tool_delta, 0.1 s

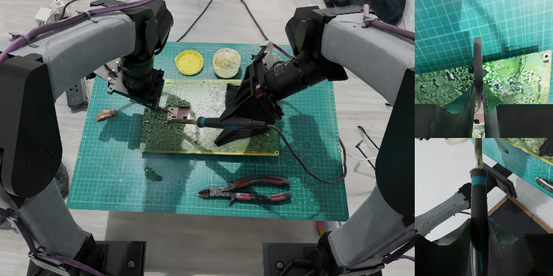R 36 484 227, -83 52 -18, 55 74 -39, 21. L -131 588 311, -23 97 4, 27 2 96, 8. Camera 631, -1 93 36, 100 1 0

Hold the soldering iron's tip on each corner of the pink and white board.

R501507500499500478479 L500500500500500500492
